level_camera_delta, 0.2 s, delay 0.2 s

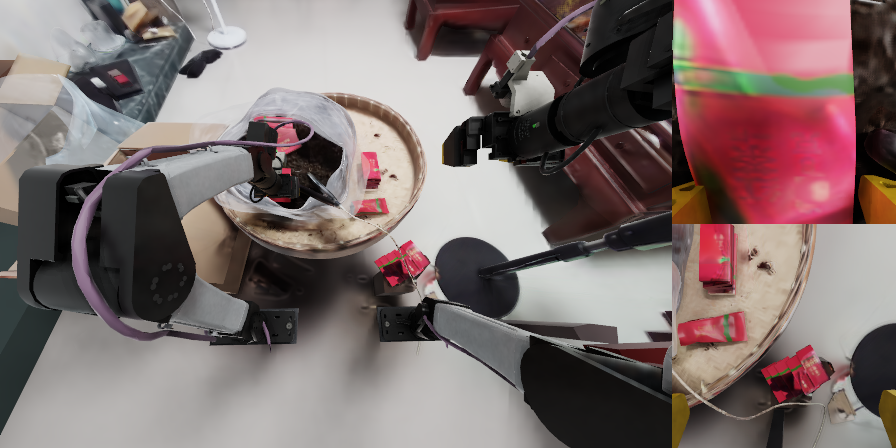R 256 262 251, -3 89 45, 100 1 4, 94. L -164 511 337, 1 94 34, 100 -1 1, 69. Camera 990, 1 91 41, 100 -1 0

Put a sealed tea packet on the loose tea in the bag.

R500500500 L495478498500499502501
